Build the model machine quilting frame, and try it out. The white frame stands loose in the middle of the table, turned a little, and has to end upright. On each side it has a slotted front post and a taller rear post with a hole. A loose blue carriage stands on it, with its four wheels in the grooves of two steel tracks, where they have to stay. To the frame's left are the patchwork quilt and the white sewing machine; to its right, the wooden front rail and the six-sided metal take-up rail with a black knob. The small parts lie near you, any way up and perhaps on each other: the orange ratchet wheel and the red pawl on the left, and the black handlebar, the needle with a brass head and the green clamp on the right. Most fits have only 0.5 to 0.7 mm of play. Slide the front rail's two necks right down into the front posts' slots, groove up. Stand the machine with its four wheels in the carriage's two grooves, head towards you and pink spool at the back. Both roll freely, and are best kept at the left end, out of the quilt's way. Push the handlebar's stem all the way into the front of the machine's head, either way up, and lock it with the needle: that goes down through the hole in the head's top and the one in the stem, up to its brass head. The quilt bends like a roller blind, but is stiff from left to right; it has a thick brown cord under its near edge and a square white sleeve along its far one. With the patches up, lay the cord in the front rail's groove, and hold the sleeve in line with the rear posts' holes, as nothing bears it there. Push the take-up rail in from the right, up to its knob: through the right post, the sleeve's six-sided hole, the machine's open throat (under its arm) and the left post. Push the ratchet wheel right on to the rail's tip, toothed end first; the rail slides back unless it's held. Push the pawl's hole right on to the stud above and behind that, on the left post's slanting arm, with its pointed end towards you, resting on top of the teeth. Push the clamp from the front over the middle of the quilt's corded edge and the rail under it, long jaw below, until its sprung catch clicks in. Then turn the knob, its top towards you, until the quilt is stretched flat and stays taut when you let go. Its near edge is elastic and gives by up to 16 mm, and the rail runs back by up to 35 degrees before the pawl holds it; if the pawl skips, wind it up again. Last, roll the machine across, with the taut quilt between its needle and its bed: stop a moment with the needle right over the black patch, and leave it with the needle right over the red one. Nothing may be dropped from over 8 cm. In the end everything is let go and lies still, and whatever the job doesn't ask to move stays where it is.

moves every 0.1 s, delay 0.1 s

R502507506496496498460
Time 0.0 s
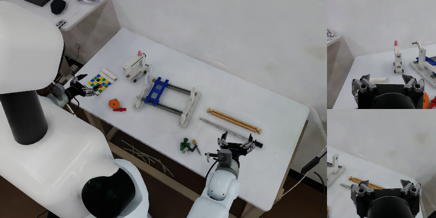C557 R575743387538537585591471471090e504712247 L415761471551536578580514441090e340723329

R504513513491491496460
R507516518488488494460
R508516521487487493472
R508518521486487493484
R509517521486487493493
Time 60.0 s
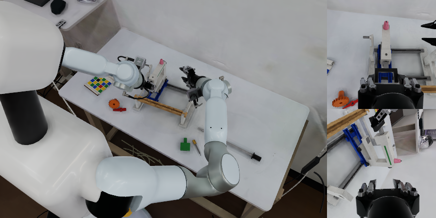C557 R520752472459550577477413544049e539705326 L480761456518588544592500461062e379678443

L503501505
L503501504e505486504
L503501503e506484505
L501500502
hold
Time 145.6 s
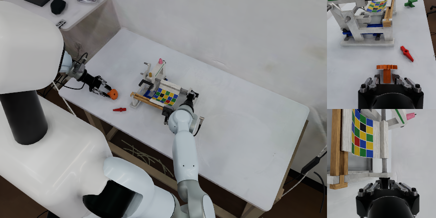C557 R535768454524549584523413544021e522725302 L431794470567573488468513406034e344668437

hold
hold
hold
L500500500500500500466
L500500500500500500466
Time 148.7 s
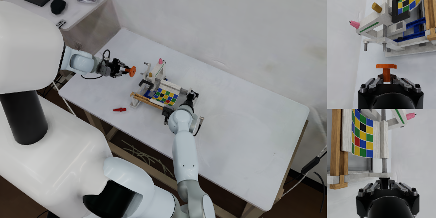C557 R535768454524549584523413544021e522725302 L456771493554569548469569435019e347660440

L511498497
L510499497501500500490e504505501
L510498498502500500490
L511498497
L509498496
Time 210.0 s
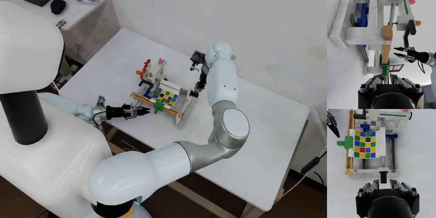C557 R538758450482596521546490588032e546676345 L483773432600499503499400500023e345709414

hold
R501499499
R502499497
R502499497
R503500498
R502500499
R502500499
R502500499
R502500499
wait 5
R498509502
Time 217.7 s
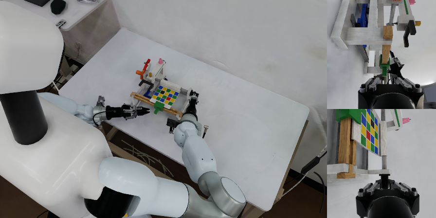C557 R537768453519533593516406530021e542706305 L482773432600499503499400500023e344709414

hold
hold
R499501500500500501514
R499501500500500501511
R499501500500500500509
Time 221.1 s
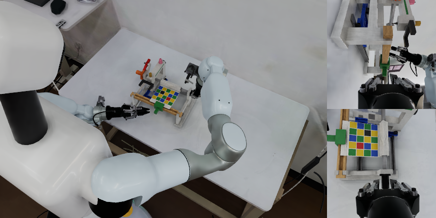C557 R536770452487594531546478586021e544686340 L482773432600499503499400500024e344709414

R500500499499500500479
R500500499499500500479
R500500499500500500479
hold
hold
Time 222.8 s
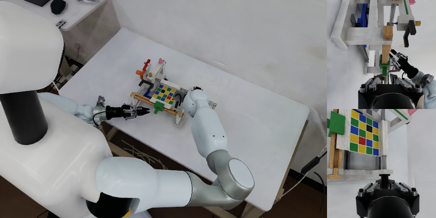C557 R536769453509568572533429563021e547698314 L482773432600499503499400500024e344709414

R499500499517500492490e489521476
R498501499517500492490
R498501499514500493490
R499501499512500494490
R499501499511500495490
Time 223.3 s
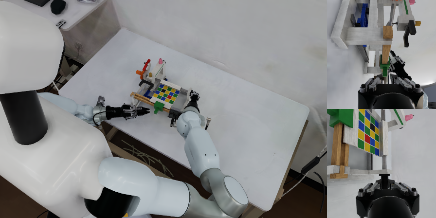C557 R537768453517545588522411541021e542705305 L482773432600499503499400500024e344709414

R498501499511500495490
R498501500511500494490
R498501500511500494490
R498501500511500494490e485517496
R498501500511500494490e483518498
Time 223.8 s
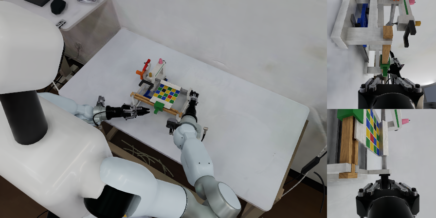C557 R537768453520524595512403522021e538711303 L482773432600499503499400500024e344709414

R498501500512500495490
R498501500512500495490
R500500500500500500490
R500500500500500500490
R500498499
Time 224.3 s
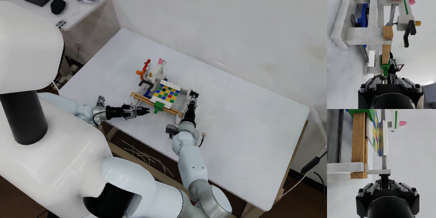C557 R537768453521513597507401512021e533716302 L482773432600499503499400500024e344709414

hold
hold
R499500499496500502490
R499502498491500505490
R499501498488500506490
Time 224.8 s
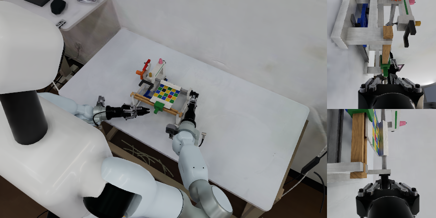C557 R537768453521518596509402516021e535714302 L482773432600499503499400500024e344709414

R499501498488500506490
R499501499488499506490
R499501499488499506490
R499500499493500504490
hold
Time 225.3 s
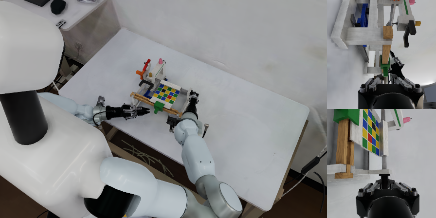C557 R537768453518538591519408535021e539709302 L482773432600499503499400500024e344709414

hold
hold
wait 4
R499500499500500500514
R499500499500500500511
R499500499500499500509
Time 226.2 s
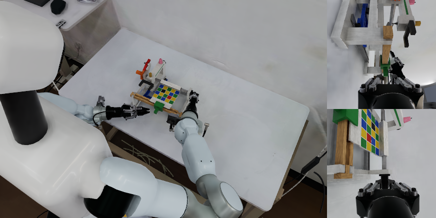C557 R536768453518538591519408535030e540709302 L482773432600499503499400500024e344709414

hold
hold
hold
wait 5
R498495488
R495489475
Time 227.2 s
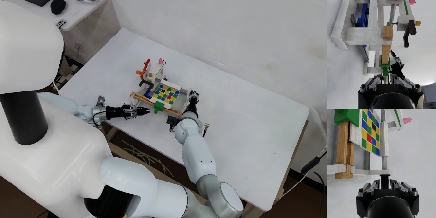C557 R536767452518538591519408535031e540708300 L482773432600499503499400500024e344709414

R491486471502500504500
R490485475504500508500
R489486487506499512500
R488488496508499515500
R489488501508500516500
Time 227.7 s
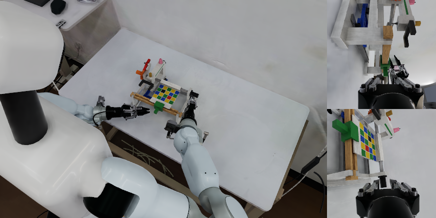C557 R530760443510533594533410528031e541706290 L482773432600499503499400500024e344709414

R488490501507499517500
R488488502508499517500e489511492
R489489502507501517500e488512493
R487490502506502518500
R486489503507501518500
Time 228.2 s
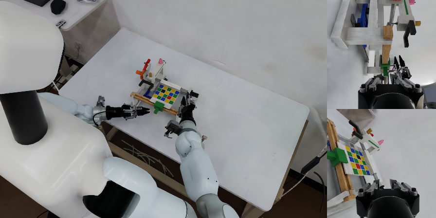C557 R524755443501522597560422517031e537709287 L482773432600499503499400500024e344709414

R485488504507501518500
R486491503505502518500
R484492503504502519500
R482493504503503519500
R481495504502503518500
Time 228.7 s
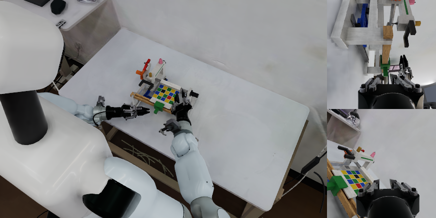C557 R518751445499514599581441510031e533714286 L482773432600499503499400500024e344709414

R480496504502504519500
R481497504501505519500e479518500
R479498505499505519500
R478497505497506518500
R479496505496506517500
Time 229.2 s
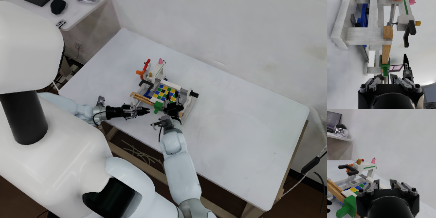C557 R509751446504517598596473501031e524722286 L482773432600499503499400500024e344709414

R478495505495507517500
R480496504494508516500
R477494505493508515500
R478494505492509514500
R477492506491509512500
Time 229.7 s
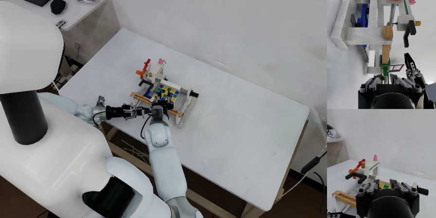C557 R500752447513533593599498488031e513729291 L482773432600499503499400500024e344709414

R477493506489509511500
R478492507489509510500
R478490509489510509500
R478490509488510507500e496501552
R477489510489509506500e515491557
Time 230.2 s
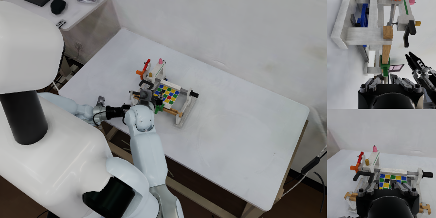C557 R491754447522558578594508468031e500736305 L482773432600499503499400500024e344709414

R487489510494504501500
R488492509495503500500
R489498504492505501500e498494533
R486495506493504502500e498493534
R490493507495503500500
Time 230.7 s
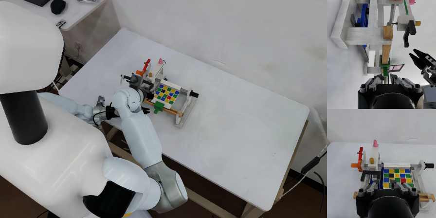C557 R486752449528570566591504458031e501733324 L482773432600499503499400500024e344709414

R490495505495503500500
R488497504494503501500e497492527
R489496505494504502500e485497522
R494494506496502500500
R493497503
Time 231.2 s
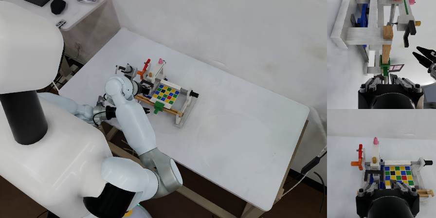C557 R482751450531575558588500453031e498731333 L482773432600499503499400500024e344709414

R498499500
hold
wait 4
R503506506500500500493
R506511511500500500493
R509509511500501499494e522488510
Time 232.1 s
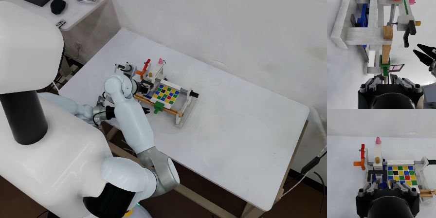C557 R482754453529576558588501453026e497731335 L482773432600499503499400500024e344709414

R508507509e528486511
R510505508
R508506506
R505506505e520488507
R504504503e524484509
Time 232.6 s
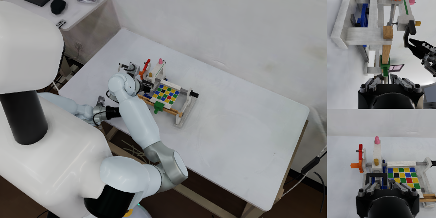C557 R483758456529576557588502452024e504727338 L482773432600499503499400500024e344709414

R508502504
R506503505
R504504504e517486508
R503502503e517487507
R506498502
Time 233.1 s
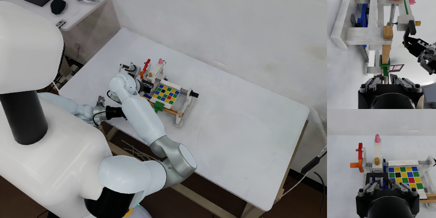C557 R485760457530576558588501452024e511722341 L482773432600499503499400500024e344709414

R504499501
hold
hold
R501500500500500500476
R501500500500500500476
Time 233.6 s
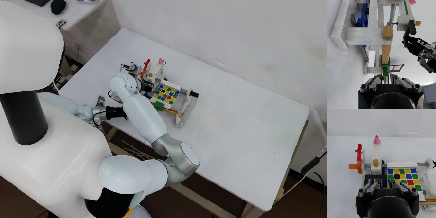C557 R485759458531576558588501452014e512721342 L482773432600499503499400500024e344709414

R501500500500500500486
R500499500500500500491
R500499500500500500491
R500500500500500500491
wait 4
R507500495
R515500491
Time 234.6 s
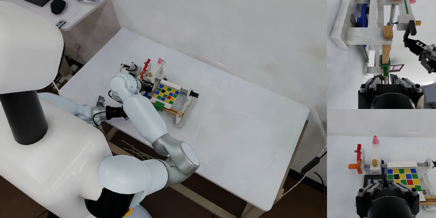C557 R486759457530576558588501453009e514720341 L482773432600499503499400500024e344709414

R520500488e528487490
R522500488e531483491
R517499493
R514500493
R511500493e517489494
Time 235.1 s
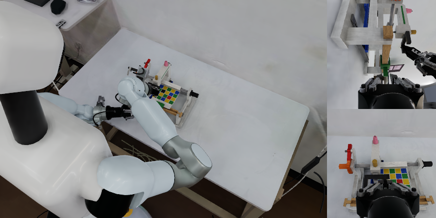C557 R494759453531576558588501452009e523715338 L482773432600499503499400500024e344709414

R512500493e519486495
R510499496
R508500496
R506500496
R507500495e512491497
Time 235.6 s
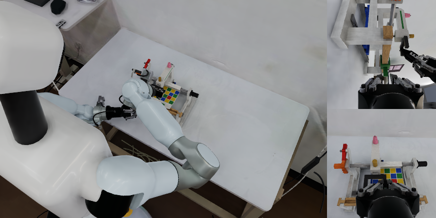C557 R498759450531576558588501452009e528712336 L482773432600499503499400500024e344709414

R507500495e512489497
R508500496
R507500497
R503500498
hold
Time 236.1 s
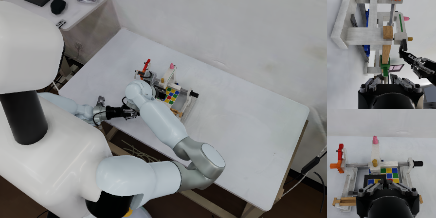C557 R500760449531576558588500452009e532709334 L482773432600499503499400500024e344709414

hold
hold
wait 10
R505500493
R510500487
R510500490
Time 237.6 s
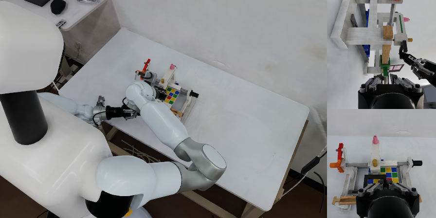C557 R501759446530576558588501453010e533709332 L482773432600499503499400500024e344709414

R511501490
R510500489e511492490
R509500489e512491490
R507500493
R506500495
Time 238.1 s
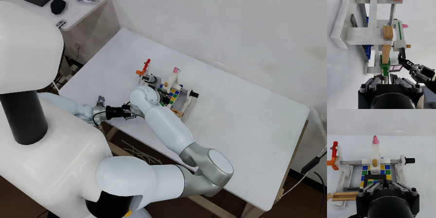C557 R505759442530576558588501452010e537707328 L482773432600499503499400500024e344709414

R505500495
R506500494
R505500493
R505500493
R504500495e506494496
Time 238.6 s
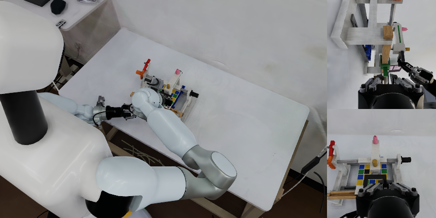C557 R507759439530576558588501453010e539705325 L482773432600499503499400500024e344709414

R504500497e505494499
R502500499
hold
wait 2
R501500500500500500515
R501500500500500500515
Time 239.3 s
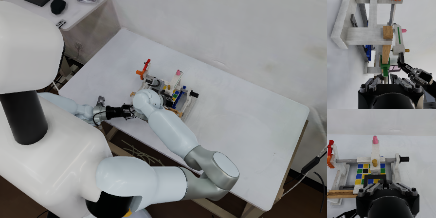C557 R508759438530576558588501453011e540704324 L482773432600499503499400500024e344709414

R501500500500500500513
hold
hold
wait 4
R496491493
R492481486
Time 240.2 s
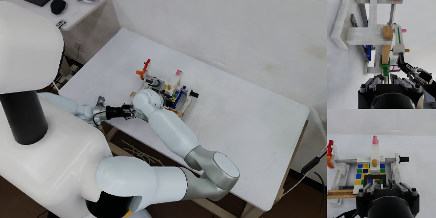C557 R507759437531576557588500452023e541704324 L482773432600499503499400500024e344709414

R489474483
R490473483
R491474484
R491474485
R495484492e506491501
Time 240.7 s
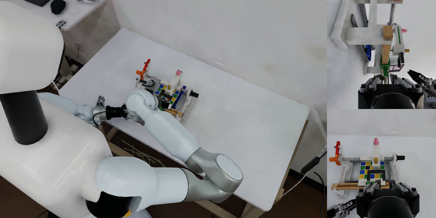C557 R502747428531576557588500452023e542702322 L482773432600499503499400500024e344709414

R498493498e505492502
R502499500
hold
hold
hold
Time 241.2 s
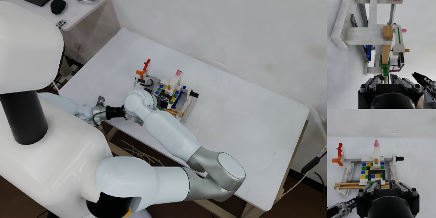C557 R502745428530576558588501453023e544700322 L482773432600499503499400500024e344709414

hold
hold
hold
hold
hold
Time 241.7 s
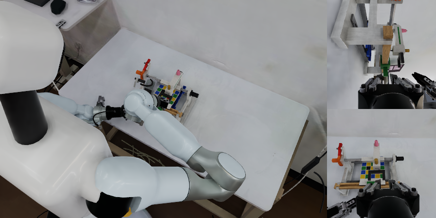C557 R502745428530576558588501453023e544700322 L482773432600499503499400500024e344709414

hold
hold
hold
hold
hold
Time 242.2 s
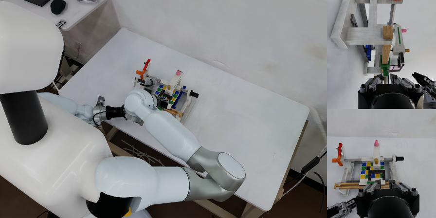C557 R502745428530576558588501453023e544700322 L482773432600499503499400500024e344709414

done
